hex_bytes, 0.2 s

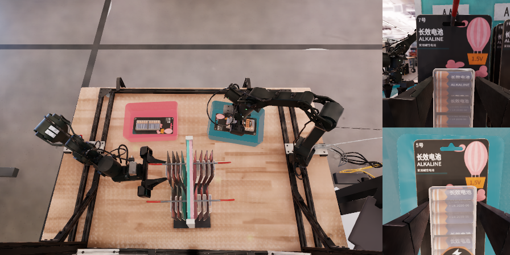R 183 977 484, -22 97 5, 16 -1 99, 56. L -104 802 210, 98 -21 2, 3 2 -100, 50. Camera 1026, -1 91 42, 100 1 0

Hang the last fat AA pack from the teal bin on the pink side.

81E7FF77C800800800D067FB8007FE7FF7EC7F5016
